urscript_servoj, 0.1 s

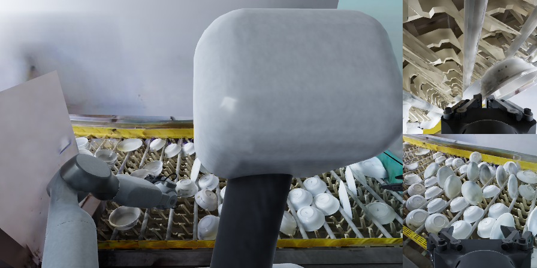R joints 8 -24 -28 84 62 -32 -68, 412 -577 264, 71 38 -59, 48 -88 1, 89. L joints 142 71 -71 -73 67 2 53, 791 227 43, 88 29 -36, -9 87 48, 8. Camera -171 43 727, 90 -5 -43, -5 -100 0
servoj([0.1463, -0.4153, -0.4906, 1.4636, 1.0814, -0.5513, -1.1803]) # right
rq_move(0) # right
servoj([2.4734, 1.2357, -1.2316, -1.2688, 1.1617, 0.0292, 0.9195]) # left
rq_move(231) # left

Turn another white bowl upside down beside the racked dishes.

servoj([2.4447, 1.2257, -1.2336, -1.3010, 1.1553, 0.0172, 0.9282]) # left
rq_move(255) # left
